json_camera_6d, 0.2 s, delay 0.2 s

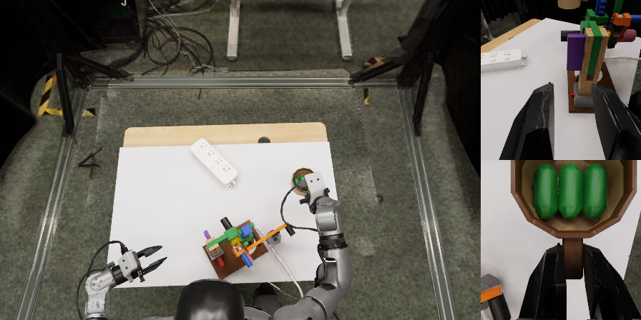R 217 114 1057, -10 -11 99, 96 -27 7, 14. L -223 263 951, 84 -36 41, 50 80 -34, 29. Camera 1196, -1 -38 -92
{"right": {"position": [0.217, 0.114, 1.057], "rotation": [-0.256, -0.957, -0.136, 0.961, -0.267, 0.069], "gripper": 0.014}, "left": {"position": [-0.223, 0.263, 0.951], "rotation": [0.205, -0.488, -0.848, 0.503, 0.796, -0.336], "gripper": 0.029}}

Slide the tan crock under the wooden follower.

{"right": {"position": [0.218, 0.151, 1.000], "rotation": [-0.465, -0.868, -0.176, 0.850, -0.493, 0.185], "gripper": 0.000}, "left": {"position": [-0.223, 0.263, 0.951], "rotation": [0.205, -0.488, -0.848, 0.503, 0.796, -0.336], "gripper": 0.028}}
